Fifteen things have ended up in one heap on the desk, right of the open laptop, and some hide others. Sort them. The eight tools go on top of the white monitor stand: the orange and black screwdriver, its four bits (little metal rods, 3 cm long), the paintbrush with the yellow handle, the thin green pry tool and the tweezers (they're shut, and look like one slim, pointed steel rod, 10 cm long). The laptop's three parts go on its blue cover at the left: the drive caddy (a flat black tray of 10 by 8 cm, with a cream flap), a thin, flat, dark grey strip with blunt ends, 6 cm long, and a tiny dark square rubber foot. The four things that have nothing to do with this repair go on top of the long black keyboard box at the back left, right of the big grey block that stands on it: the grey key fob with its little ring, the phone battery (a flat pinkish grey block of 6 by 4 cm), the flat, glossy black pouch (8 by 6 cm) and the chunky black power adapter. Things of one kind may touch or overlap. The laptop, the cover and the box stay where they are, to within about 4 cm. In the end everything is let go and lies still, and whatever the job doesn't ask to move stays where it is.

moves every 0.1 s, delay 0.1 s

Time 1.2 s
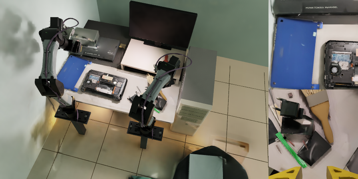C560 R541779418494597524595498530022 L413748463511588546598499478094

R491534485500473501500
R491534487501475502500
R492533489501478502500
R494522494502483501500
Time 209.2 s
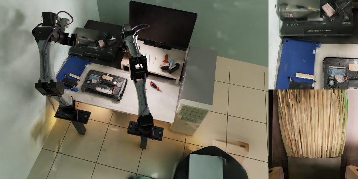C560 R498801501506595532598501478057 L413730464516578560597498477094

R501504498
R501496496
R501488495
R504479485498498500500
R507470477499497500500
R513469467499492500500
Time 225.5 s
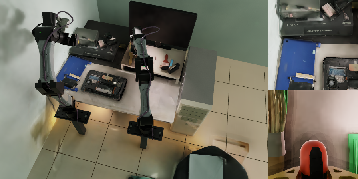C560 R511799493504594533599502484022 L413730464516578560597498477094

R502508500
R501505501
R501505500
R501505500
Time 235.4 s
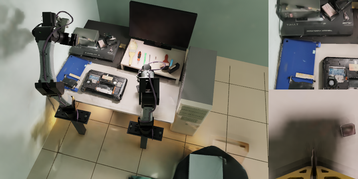C560 R519820427496600504595502530003 L413730464516578560597498477094

R502449514504503500498
R504447515503506500498
R507451517501510500498
R509454518500513500498
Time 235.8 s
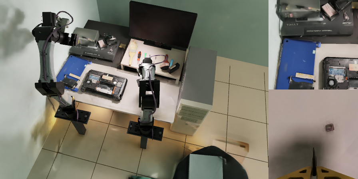C560 R520807431497600507596501528003 L413730464516578560597498477094

R509462516499513500498
R508471514497512500498
R505483506497509500498
R502490502498506499498
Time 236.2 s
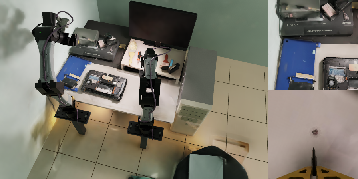C560 R522796438497600508598502518003 L413730464516578560597498477094

R501494499499504499498
R501495501500503499498
R501495504
R501494505
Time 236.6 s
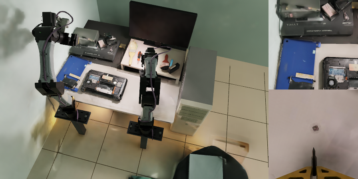C560 R523795437497600505599503515003 L413730464516578560597498477094

R502494505
R502494505502502499498
R501494506502501499498
R502494506503501499498
R502494506503502499498
R502494506503502499498
R502494506502501499498
R501494506502501499498
R501494506503501499498
R502494506503502499498
R502494506503502499498
R502494506503501499498
R502494506503501499498
R501494506503501499498
R501494506502502499498
R501494506502502499498
R502494506503501499498
R502494506503501499498
R501494506503501499498
R504494513503504499498
R508493521503506498498
R513492533503509498498
R516491541503512498498
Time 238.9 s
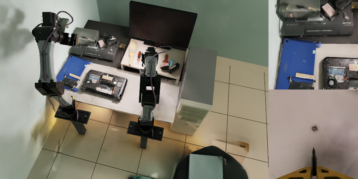C560 R523795438497600504599503513003 L413730464516578560597498477094

R518491544503513498498
R519491543503514498498
R519493542503514498498
R519495541503514497498
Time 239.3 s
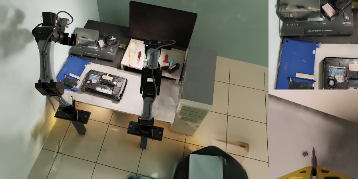C560 R528794452497600507600503502003 L413730464516578560597498477094

R516501538502512497498
R513505533502510498498
R511506527501508498498
R509502518501506498498
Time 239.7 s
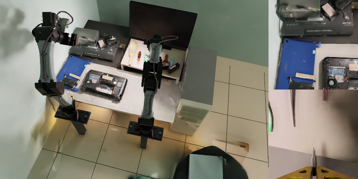C560 R532796463498600507600503492003 L413730464516578560597498477094

R507501516502505497498
R506502514502503497498
R506504515503503497498
R506505515502503497498
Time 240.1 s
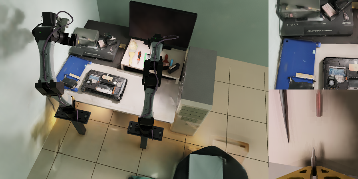C560 R533798466498600506599503489003 L413730464516578560597498477094

R506502514503502497498
R506502513503502497498
R505502512504502497498
R505504512504502497498
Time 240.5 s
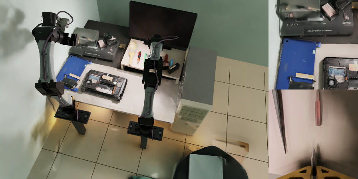C560 R533801467498600505599503489003 L413730464516578560597498477094

R505505511503502497498
R505505508502502498498
R504505506501502498498
R504503505501502498498
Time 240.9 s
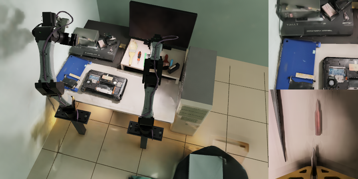C560 R533802469498600507599503489003 L413730464516578560597498477094

R504502504501502498498
R504502504501502498498
R504502504501502498498
R504502504501502498498
R504502504501502498498
R504502504
R503502503
R502501502
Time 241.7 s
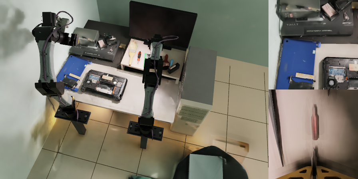C560 R534802469499600508599502487003 L413730464516578560597498477094

R501499502
R501499501
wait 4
R500499501501500499514
R500499501501500499514
R500499500500500500511
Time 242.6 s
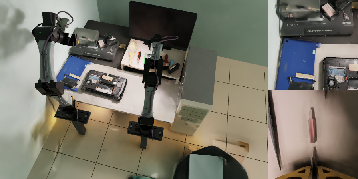C560 R534803470500600508599501487010 L413730464516578560597498477094

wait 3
R499491498
R499484497
R497476488500501500500
R496469480501503500500
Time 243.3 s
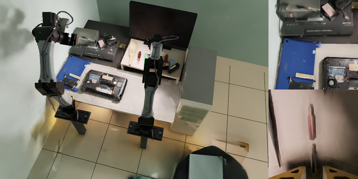C560 R534802469500600507599501487016 L413730464516578560597498477094

R494469469502508500500
R491468460502513500500
R490477457502519501500
R489486458501523501500
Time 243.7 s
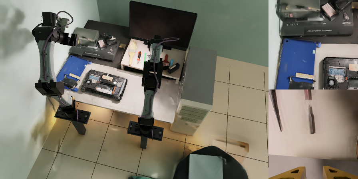C560 R533796460500600506598501478016 L413730464516578560597498477094

R489494459500525501510
R489495461501526501510
R489494464503527500506
R489493465504527500500
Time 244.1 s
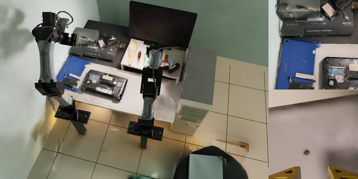C560 R530797445499600501589501455025 L413730464516578560597498477094

R489494465504527499500
R489496465503527499500
R489497464502527499500
R490497464502527499500
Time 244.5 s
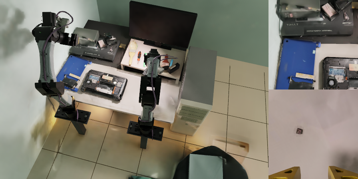C560 R527797433500600501575501433025 L413730464516578560597498477094

R491498463502528499500
R491498462502528499500
R491501461501528499500
R491503460500528499500
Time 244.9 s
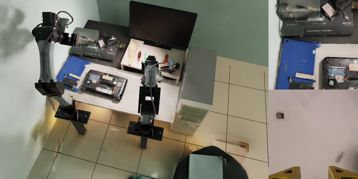C560 R524798421500600502554501416025 L413730464516578560597498477094

R491510461499526498500
R493514464499524498500
R495512475500518498500
R498513484501513498500
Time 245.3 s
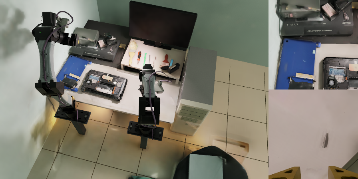C560 R521802409501600500532499405025 L413730464516578560597498477094

R499514492502509498500
R500515493502506498500
R500513496502505498500
R500508499503503498500
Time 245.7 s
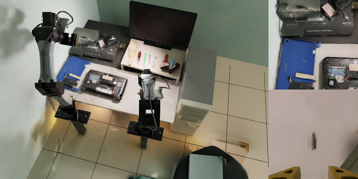C560 R520807405501600497522497403025 L413730464516578560597498477094

R501506501504502498500
R501506501503500498500
R501507501503500498500
R501507500503499498500
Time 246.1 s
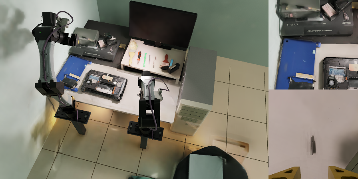C560 R520810405501600498520498402025 L413730464516578560597498477094

R501508500502499498500
R501505500
R501502501
hold
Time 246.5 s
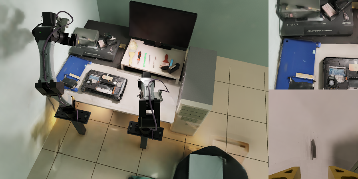C560 R520812405501600499519499402025 L413730464516578560597498477094

hold
hold
hold
hold
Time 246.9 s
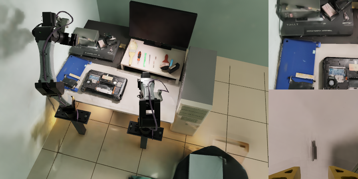C560 R520812405502600499520499402025 L413730464516578560597498477094

hold
hold
hold
hold
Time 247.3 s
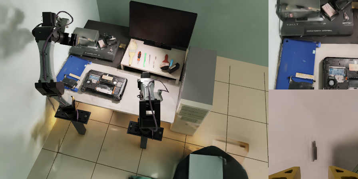C560 R520812405503600500520500402025 L413730464516578560597498477094

hold
R499503500
R498505500
R498507501
R498508502
R497509503
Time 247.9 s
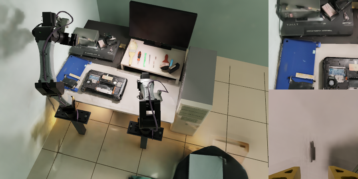C560 R520813404503600500521500402025 L413730464516578560597498477094

R497509503
R498509503
R498509503
R498509503
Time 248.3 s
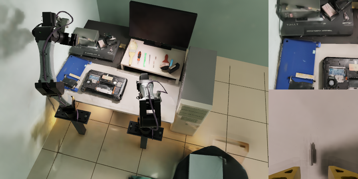C560 R519816404503600500521500402025 L413730464516578560597498477094

R499510503
R500510503
R500509503
R500509503
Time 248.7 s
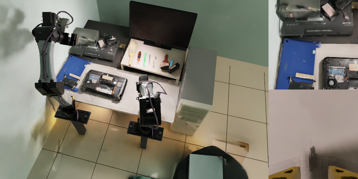C560 R519818404503600500521499402025 L413730464516578560597498477094

R500510503
R500510502
R500510502
R500510503
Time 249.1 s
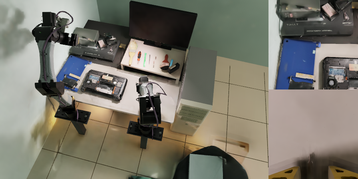C560 R519821404503600500521499402025 L413730464516578560597498477094

R500500500
hold
R500499500
hold
R500499502501500500474
R500499502501500500474
R500499502501500500491
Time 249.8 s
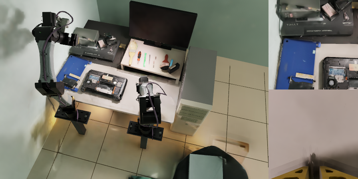C560 R519821404503600500521499402006 L413730464516578560597498477094

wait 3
R500494501
R500488501
R500478501
R500470502
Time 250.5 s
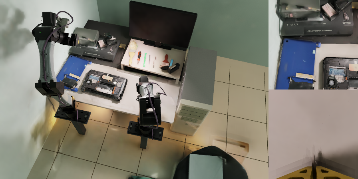C560 R519819404503600501521500402003 L413730464516578560597498477094

R501463505500497500498
R502461504499494500498
R504462506498489499498
R506463508498484499498
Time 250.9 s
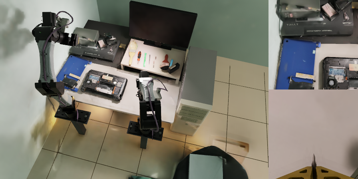C560 R519809408502600504523504403003 L413730464516578560597498477094

R508466511499480499498
R509469513499477498498
R508475512498478498498
R507480511498480499498
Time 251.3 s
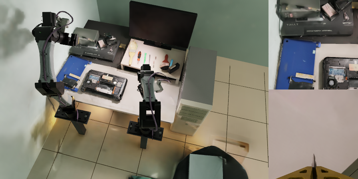C560 R520798412503600507539506408003 L413730464516578560597498477094

R505488506498486499498
R503493502498491500498
R501497501498494500498
R501497502499497500498
